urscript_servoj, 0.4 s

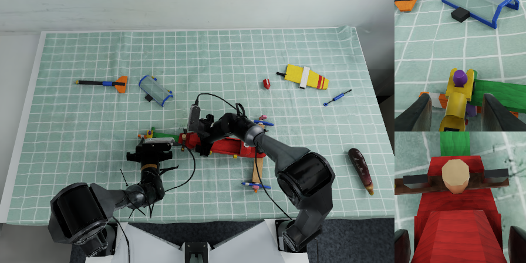R joints 32 109 -66 38 35 -76, 308 -4 52, 8 48 -87, 99 -17 0, 69. L joints -56 100 -27 -79 -54 33, 300 157 66, 85 14 -51, 6 -99 -16, 35. Camera 6 0 928, 36 -1 -93, -2 -100 0
servoj([0.5656, 1.9101, -1.1506, 0.6688, 0.6086, -1.3309]) # right
rq_move(83) # right
servoj([-0.9832, 1.7395, -0.4786, -1.3792, -0.9452, 0.5784]) # left
rq_move(169) # left

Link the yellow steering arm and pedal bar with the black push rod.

servoj([0.4832, 1.7740, -1.1615, 0.6238, 0.6918, -1.2226]) # right
rq_move(132) # right
servoj([-1.0827, 1.6759, -0.4519, -1.5123, -0.9835, 0.6430]) # left
rq_move(170) # left
